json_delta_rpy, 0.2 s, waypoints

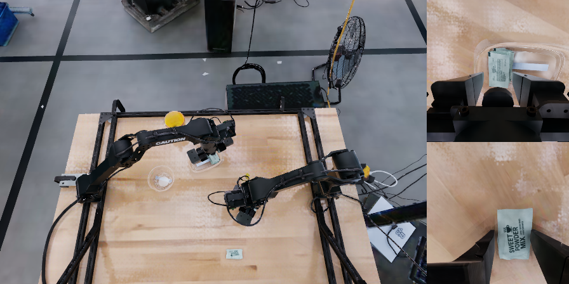R -51 -166 12, -1 -1 -100, 87 -49 0, 36. L 152 -22 51, 5 -13 -99, -42 90 -14, 39. Camera -211 -28 996, 40 0 -91, -2 -100 -1

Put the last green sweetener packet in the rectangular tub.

{"right": {"position": {"x": 1.0, "y": -2.0, "z": -2.0}, "rotation": {"roll": -0.5, "pitch": -0.2, "yaw": -0.1}, "grip": 0.34}, "left": {"grip": 0.48}}
